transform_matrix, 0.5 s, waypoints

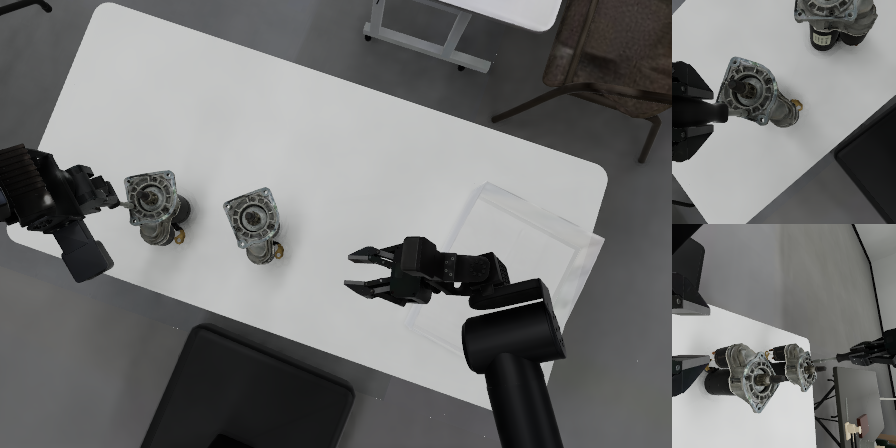R 452 -121 285, -26 82 -50, 96 21 -17, 35. L 410 302 303, 8 3 -100, -76 64 -4, 23. Camera 430 -98 1156, 9 4 -99, 36 -93 0
right matrix: 0.035 0.964 -0.264 0.452 0.529 0.206 0.823 -0.121 0.848 -0.169 -0.503 0.285; gripper: 0.035
left matrix: -0.640 -0.764 0.080 0.410 -0.765 0.644 0.027 0.302 -0.073 -0.044 -0.996 0.303; gripper: 0.023

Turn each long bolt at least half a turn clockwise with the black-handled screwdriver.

right matrix: 0.036 0.964 -0.265 0.452 0.530 0.207 0.823 -0.121 0.848 -0.170 -0.503 0.285
left matrix: -0.310 -0.948 0.071 0.410 -0.949 0.313 0.044 0.301 -0.064 -0.054 -0.997 0.299; gripper: 0.000
